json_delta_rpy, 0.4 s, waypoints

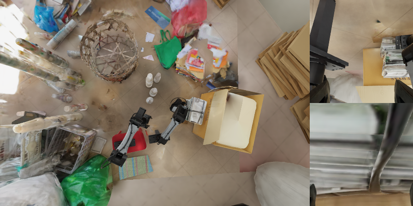R 237 -545 74, -29 -86 -42, -94 33 -1, 98. L 191 -95 346, -31 -56 -77, 88 -47 -2, 67. Camera 348 -75 1300, 0 -10 -100, -14 -99 9

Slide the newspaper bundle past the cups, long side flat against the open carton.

{"right": {"position": {"x": -18.0, "y": -28.1, "z": 12.0}, "rotation": {"roll": -2.4, "pitch": 0.6, "yaw": -4.5}}, "left": {"position": {"x": 0.1, "y": -0.1, "z": -0.1}}}
